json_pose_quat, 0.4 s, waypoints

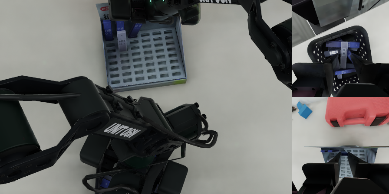R 491 -26 122, 39 29 -87, 13 -96 -26, 17. L 158 8 63, -8 13 -99, 37 92 9, 32. Camera -13 -13 838, 40 -2 -92, -2 -100 1
{"right": {"position": [0.491, -0.026, 0.122], "rotation": [0.144, -0.966, -0.037, -0.209], "gripper": 0.017}, "left": {"position": [0.158, 0.008, 0.063], "rotation": [0.050, -0.188, -0.979, -0.056], "gripper": 0.032}}

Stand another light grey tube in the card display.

{"right": {"position": [0.493, -0.030, 0.120], "rotation": [0.144, -0.966, -0.036, -0.211], "gripper": 0.000}, "left": {"position": [0.157, 0.009, 0.048], "rotation": [0.052, -0.191, -0.979, -0.055], "gripper": 0.033}}
